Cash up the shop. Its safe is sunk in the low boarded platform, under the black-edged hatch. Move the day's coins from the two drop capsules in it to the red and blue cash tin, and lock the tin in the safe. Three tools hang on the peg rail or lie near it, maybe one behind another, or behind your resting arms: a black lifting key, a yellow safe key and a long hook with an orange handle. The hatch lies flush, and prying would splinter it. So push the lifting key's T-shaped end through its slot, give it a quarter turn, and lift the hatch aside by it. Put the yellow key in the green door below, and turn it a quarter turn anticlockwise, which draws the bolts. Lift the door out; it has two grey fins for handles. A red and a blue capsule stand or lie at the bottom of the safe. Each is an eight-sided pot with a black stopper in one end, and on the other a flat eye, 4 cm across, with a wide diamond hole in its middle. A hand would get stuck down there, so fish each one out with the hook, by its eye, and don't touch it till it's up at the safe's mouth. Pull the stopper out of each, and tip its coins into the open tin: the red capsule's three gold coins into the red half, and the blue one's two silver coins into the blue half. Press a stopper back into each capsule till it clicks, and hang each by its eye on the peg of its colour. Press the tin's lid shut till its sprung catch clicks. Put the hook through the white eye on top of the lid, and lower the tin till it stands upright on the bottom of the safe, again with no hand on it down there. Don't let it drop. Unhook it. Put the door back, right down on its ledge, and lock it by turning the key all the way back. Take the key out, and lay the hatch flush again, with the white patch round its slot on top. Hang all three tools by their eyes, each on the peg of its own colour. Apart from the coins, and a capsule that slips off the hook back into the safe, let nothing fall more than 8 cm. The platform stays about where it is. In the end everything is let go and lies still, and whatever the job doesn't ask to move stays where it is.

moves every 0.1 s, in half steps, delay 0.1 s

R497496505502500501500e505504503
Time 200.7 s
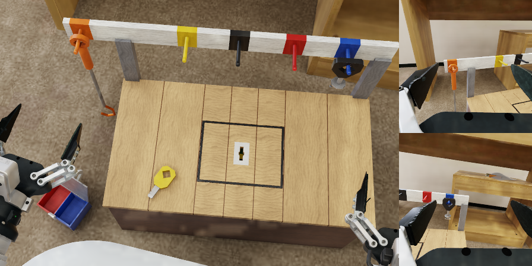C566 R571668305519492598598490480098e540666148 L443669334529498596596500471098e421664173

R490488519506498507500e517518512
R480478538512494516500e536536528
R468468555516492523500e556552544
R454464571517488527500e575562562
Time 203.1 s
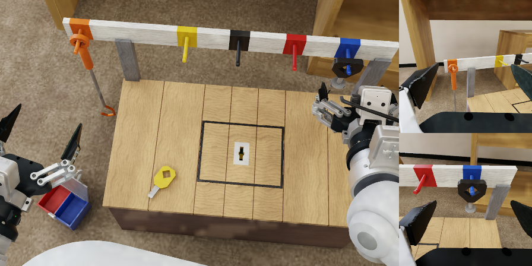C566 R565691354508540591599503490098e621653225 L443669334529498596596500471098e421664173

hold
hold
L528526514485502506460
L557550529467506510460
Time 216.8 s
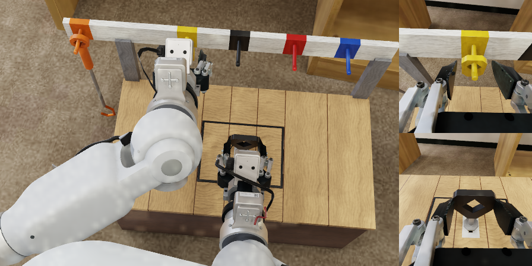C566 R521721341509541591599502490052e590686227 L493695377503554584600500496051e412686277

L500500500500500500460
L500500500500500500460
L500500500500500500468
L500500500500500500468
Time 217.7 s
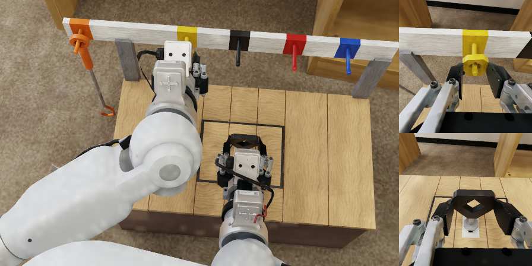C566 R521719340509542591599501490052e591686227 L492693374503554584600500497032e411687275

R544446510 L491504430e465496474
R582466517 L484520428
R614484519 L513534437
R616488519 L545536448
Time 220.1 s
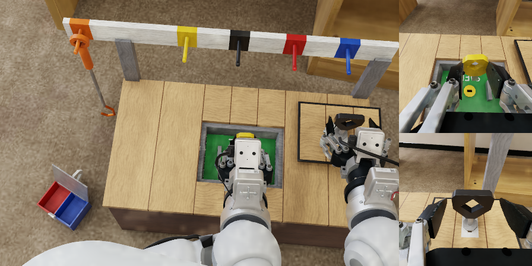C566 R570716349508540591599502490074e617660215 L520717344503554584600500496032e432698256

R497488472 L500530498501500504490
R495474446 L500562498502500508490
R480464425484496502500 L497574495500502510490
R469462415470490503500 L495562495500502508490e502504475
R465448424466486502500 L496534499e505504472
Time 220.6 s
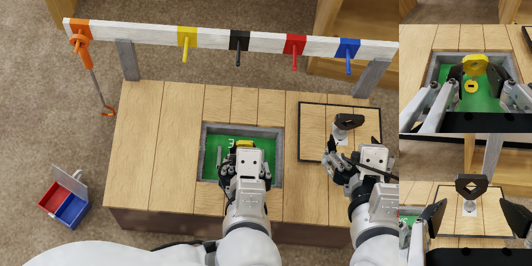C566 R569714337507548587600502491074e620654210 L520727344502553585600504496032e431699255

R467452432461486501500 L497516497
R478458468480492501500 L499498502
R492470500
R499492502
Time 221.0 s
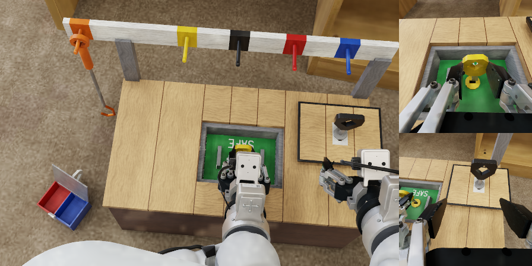C566 R564707326500566575600502498074e625644209 L520730344501553585600505495032e432699252

R499496502
R499496502
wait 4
L498502500500500502490
L498506500
L500508500
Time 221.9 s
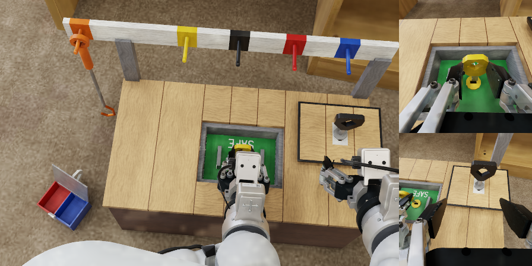C566 R564706326500565576600502498074e625644209 L519730344501553585600506496032e432699252

L500510500
L501510498
L501510498
L501512498
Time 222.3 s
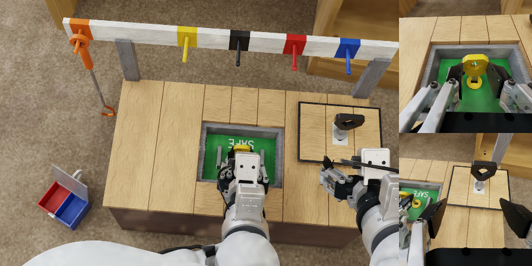C566 R564706326500565576600502498074e625644209 L519731344500553585600506496032e432699252

L501512498
L501514498e503502489
L501516498e503502487
L500520498
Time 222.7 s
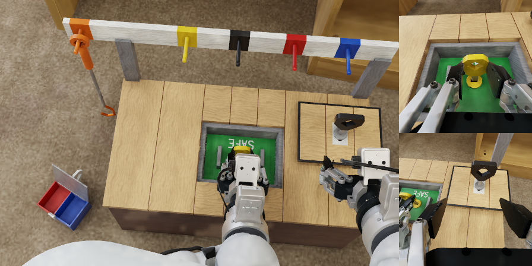C566 R564706326500565576600502498074e625644209 L519733344500552585600506496032e432699251

L500522498
L500512498
L500508498
hold
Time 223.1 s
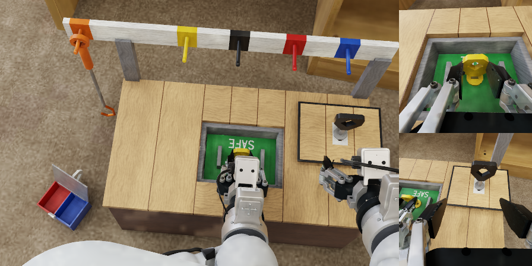C566 R564706326500565576600502498074e625644209 L519736344500553585600506496032e432699250

hold
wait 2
R500500500500500500478 L500502500500502502521
R500500500500500500478 L500500500500502502521
R500500500500500500484 L500500500500500502518
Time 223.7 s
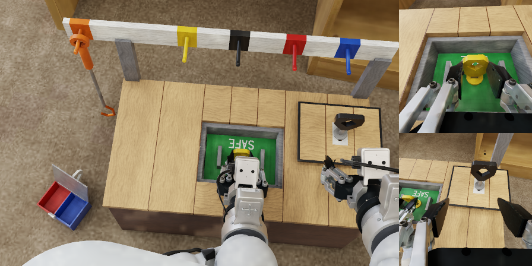C566 R564706326500565576600502498062e625644209 L519736344501553585600506495040e432699250

L500500500500500500505
hold
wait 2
L499462494495506495500
L499424488491514488500
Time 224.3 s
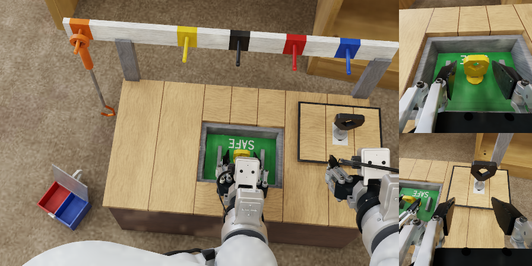C566 R564706326500565576600502498052e625644209 L519736343502554584600506494051e430699250

L453418491491522488500
L405438490490528494500
L369456495494528501500
L371456496494528501500
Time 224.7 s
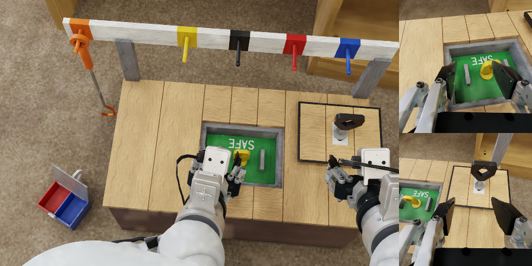C566 R564706326500565576600502498052e624645209 L508724341519560578597500476051e409692251

R467516502498502500500 L369468493493524504500
R434534506496504501500 L367472495495520503500
R393552510493502504500 L366484492495514503500
R382558513492504502500e430612585 L364490492495508505500
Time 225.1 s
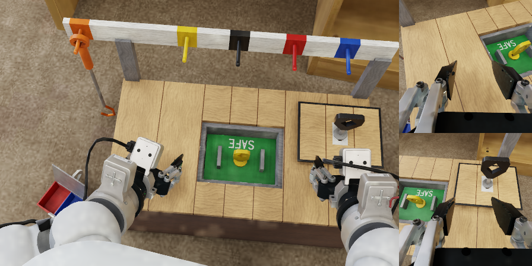C566 R556710327502567574600502495052e620654215 L482720339531565569592499460051e375666251

R371560513492504502500e418604592 L366498490493504506500
R369560511492504502500 L366500490494502508500
R381566519492504502500 L366506490492504508500
R389574527492504502500 L367512487492506508500
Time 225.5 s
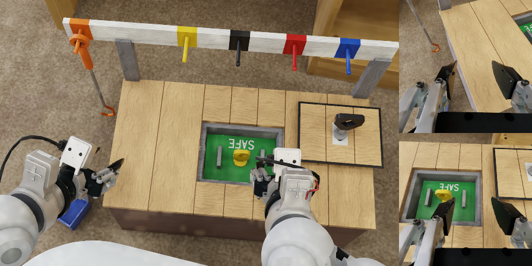C566 R532722330505571571600502491052e604674230 L455720337531569565590499457051e359627255

R437572538494504501500 L367532485492504510500
R474566545e468510539 L368552475488504511500
R507552544e491496531 L385580468488502509500e512478524
R509542535 L398596471490502511500
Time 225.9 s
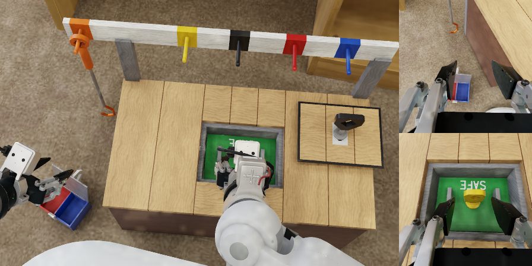C566 R520734337505573568599503489052e591682239 L431727333531575559589500454051e362597268

R505524519 L430616468490502509500
R503512505 L450622473493502506500
L470620477495500503500
L474618479495500505500
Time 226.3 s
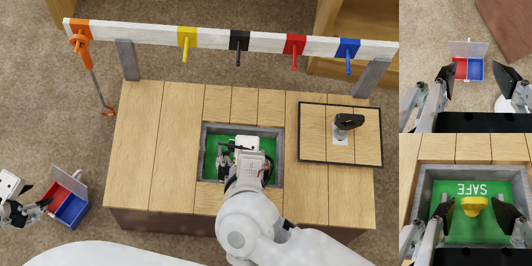C566 R521738341506573568599502489052e591682242 L419750326528580553587501451051e359613261

L483596488497500503500
L484578492497498503500
L487542497
L495514497
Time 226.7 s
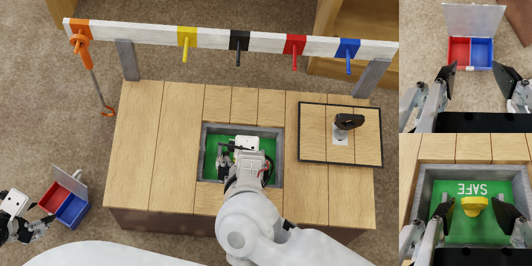C566 R521738341506573568599502489052e591682242 L417768323527582550587502451051e358633248

hold
hold
hold
R500500500500500500460 L499500502500500500480
R500500500500500500460 L499500502500500500480
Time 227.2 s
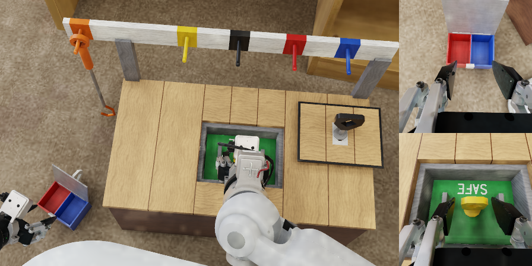C566 R521739341506573568599502489047e591682242 L417769322527582550587502451049e358634247

R500500500500500500460 L498500500500500500486
R500500500500500500469
R500500500500500500469
R500500500500500500469
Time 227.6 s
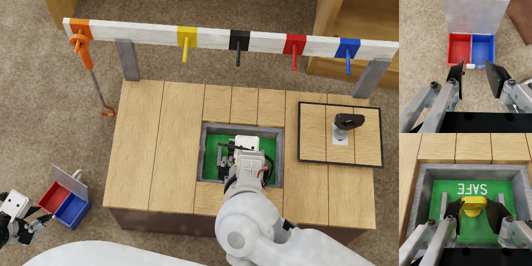C566 R521739341506573568599502489032e592681242 L416769323527582550587502451032e359636247

hold
R498500500500480500490 L510524516
R496500501500460500490 L518548533500502500500
R500500498500444500490 L523560536
R499500496500436498490 L516560533
R501500494500434498490e579396528 L515550527
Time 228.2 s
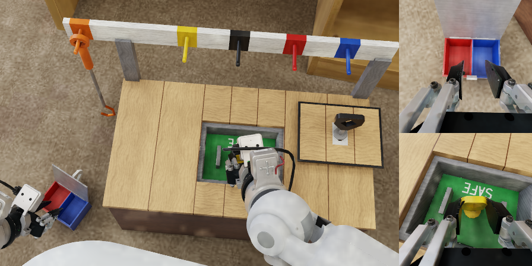C566 R520739341484572567598502521032e602672242 L420778328527582550587502450032e363647245

R501500494500434498490e565396538 L512544522
R501500496500432498490 L511538518
R501500498500432498490 L512534514
R503500497500434500490 L506520507
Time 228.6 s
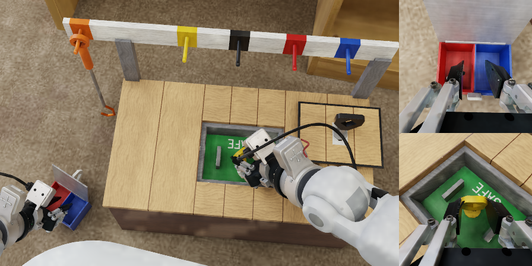C566 R520739341454572552576502565032e613654249 L423786333527582550587502450032e367657245

R503500497498434500490 L502508501
R504500499498434499490
R502502500500434498490
R502502500500446498490
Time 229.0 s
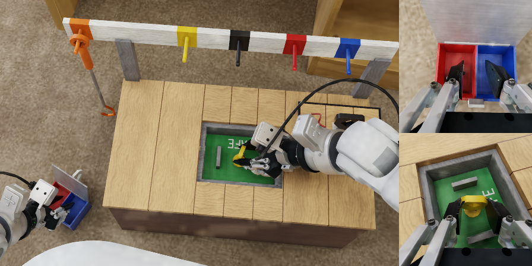C566 R520738341435572523535502594032e612645259 L423788334527582550587502450032e369659245

R502502501500456498490
R502502500500464498490
R502502501500470498490
R500500502500482500490
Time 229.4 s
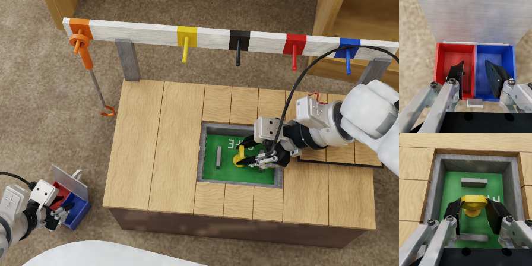C566 R520738341431572502504502600032e606643270 L423788334527582550587502450032e369659245

hold
hold
hold
hold
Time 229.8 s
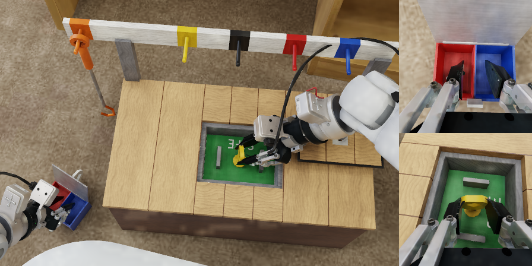C566 R520738341431572498499502600032e604643272 L423788334527582550587502450032e369659245

R500500502500502500517 L500500500500502500468
R500500502500502500517 L500500500500502500468
R500500500500500500515 L498500500500500500480
R500500498500500500505
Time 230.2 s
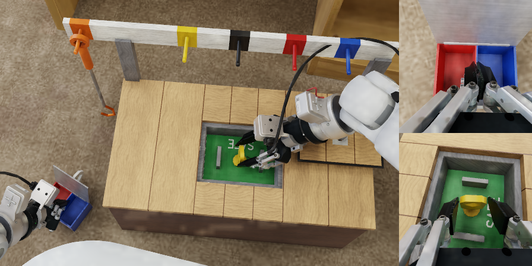C566 R520739341431572498500502600044e604643272 L423788334527582550586502450003e369659245

hold
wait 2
R524472498500506500500 L500476500
R547446499500512500500 L500452502
R543446500502538501500 L506416509
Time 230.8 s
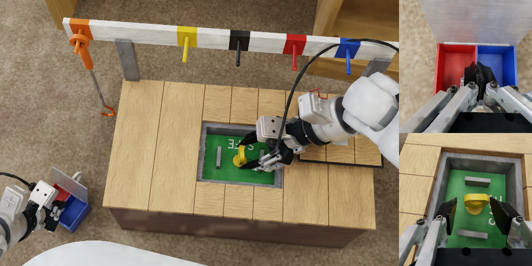C566 R523736340431573499502503600047e607642269 L423786332527583549587502450003e367656246

R525462492502560501500 L511392512
R510474467501564504500 L517382510
R504476464501564506500 L519380510e469404516
R502476467499564506500 L518380508e474392527
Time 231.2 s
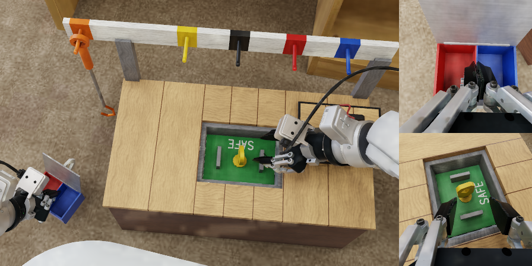C566 R530729340438572531545500589047e619639252 L423766334526583549587502451003e361639249

R502478465499564504500 L516380508
R500490467501564504500 L519378510
R494500466501564504500 L520382505
R492516467499564504500 L527388502
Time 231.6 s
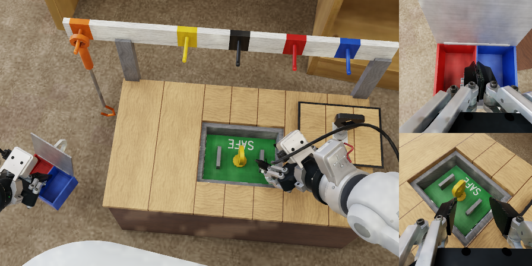C566 R533726335460570559583500556047e622644237 L425742336527582550587501451003e359612261

R485522471501564504500 L530394497500502500498
R483526471499562504500 L557414496
R479526472499558506500e439588521 L580432499500500500498
R481520482501546504500e441574521 L603458500500498498498
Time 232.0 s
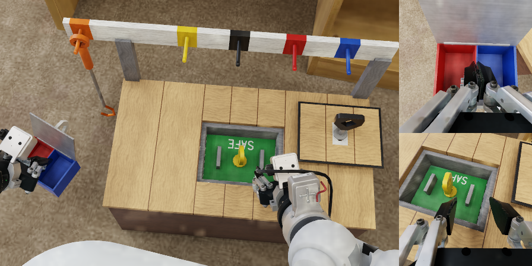C566 R534730330492569572599500511047e615659236 L431724336525583550588502452003e366589273

R484520483499536502500 L613474505
R490514492499520502500 L616490503501498496498e496588534
R491506496499506502500 L614490511503496495498e553518615
L622494511e591492655
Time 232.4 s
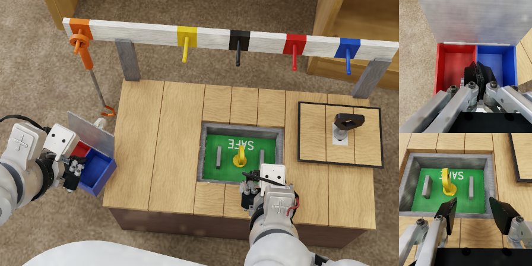C566 R531733327506569572599501490047e607669239 L450721336523583550589503455003e365601276

L628498500501502496498
L603506500
L591512500
L554526503
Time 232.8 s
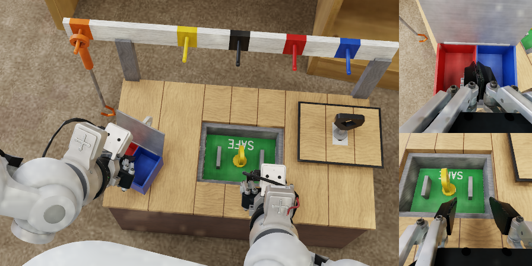C566 R531733327507569572599502489047e607669239 L471722336524583551590502456003e383602302

L530536505502500500498
L507524504
L507504504
L508496506
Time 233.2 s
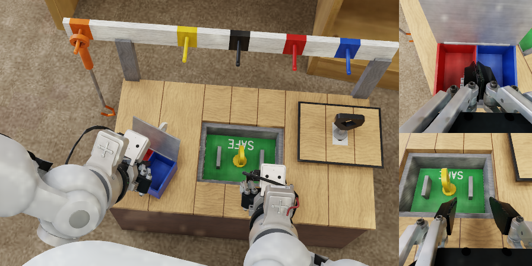C566 R531733327507569572599502489047e606669239 L476727336523583551590502456003e391606310

L505496505
L505496503
L505496503
L505496503
L502498501
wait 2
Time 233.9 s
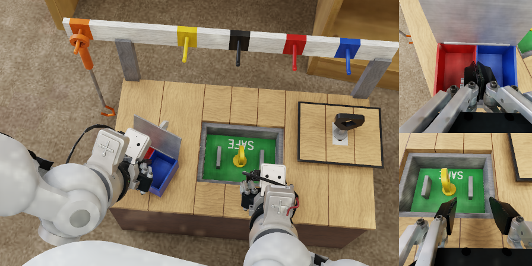C566 R531733327507569572599502489047e606670239 L476727337523583551590502456003e391606310

hold
R500520518500500500473 L500508500
R501538537500500500473 L498516500
R505544544500500500480 L498518500
R507536544502500500494 L498514500
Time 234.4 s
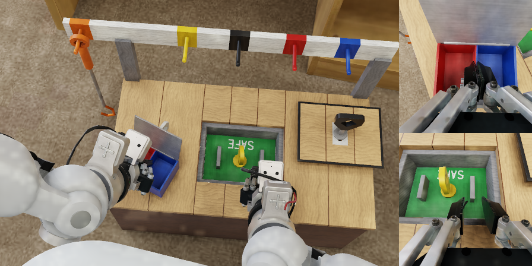C566 R531738331506570571599502489023e605671240 L477728337524582551590502456003e392607310

R505530538 L498512500
R504528534 L498512500
R501514520 L498508499
R502502510 L500504498
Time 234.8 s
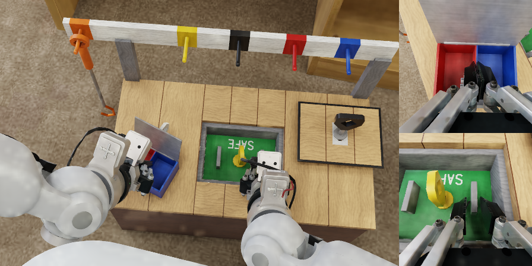C566 R532745338506570572599502489020e602672243 L476730337524582551590502456003e392608311

R499496504
R501496504
R501496504
hold
hold
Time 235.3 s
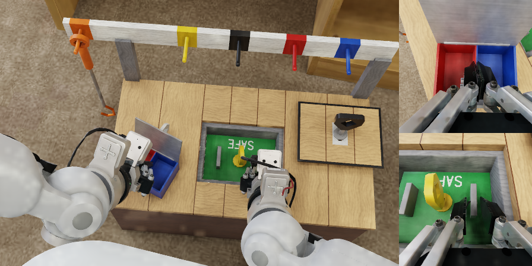C566 R532745338507569572599502489020e602672243 L477730337524582551590502456003e393608311

hold
hold
R500500500500500500480 L498500500498500500530
R500500500500500500480 L498500500498500500530
R500500500500500500489 L498500500500500500523
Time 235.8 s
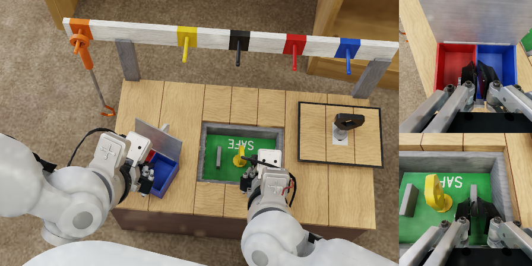C566 R532744339506569572599502489010e602672244 L477730337524583551590502456017e393608311

R500500500500500500493 L500500500500500500506
R500500500500500500493
R500500500500500500493
hold
R500490502 L492472483
R499478506 L482444469
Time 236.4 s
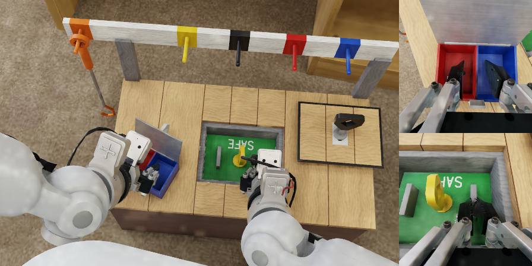C566 R532744339506569572599502489008e602672244 L476729337523583551590502456031e391607310

R499464506 L475424467505498497500
R497452505 L469418473511494495500
R497444505 L459420492520486489500
R497442505 L453422511531482484500
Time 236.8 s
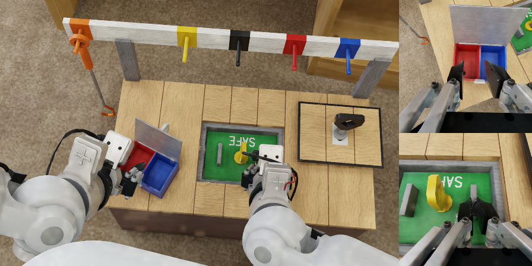C566 R532739339507570571599501489008e603670244 L470714333524578558591502459031e380602299

R499426502 L445436526534478486500
R500408500 L444446530534476486500
R521420474 L439462544534476488500e469534456
R540444445 L434482551533476490500e485538481
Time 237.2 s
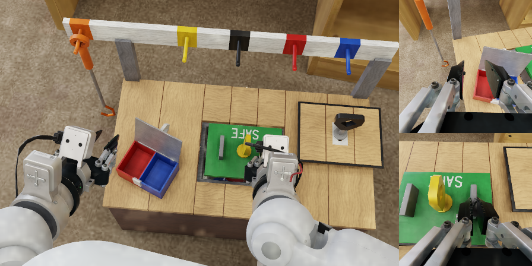C566 R533725337507570571599502489008e607667243 L459699339521557580597501475031e370605287

R563478421 L434498576533476492500
R568490415 L442508590534476494500
R584500430 L462524604528482497500
R596502446 L481536608520490499500e533556541
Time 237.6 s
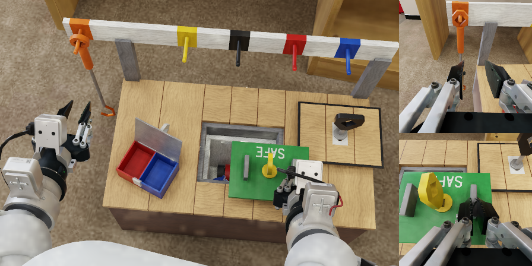C566 R545721323506569572599502490008e618656230 L446698354508535593600498492031e372613291

R609504465 L486530594516492500500e516556517
R609506473 L484526578512492499500
R591508484 L496514542506496501500
R576512490 L499504515
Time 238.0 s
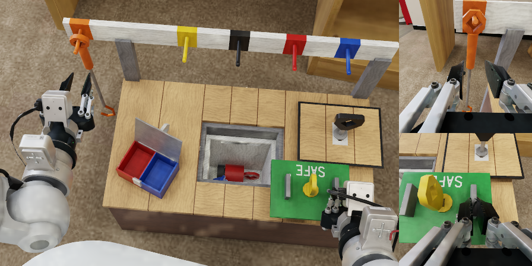C566 R564722316505570572599503490008e626640215 L443703370503526597600498497031e377621297

R540520496 Le490514486
R522526499 Le487514482
R502518500
R496506501
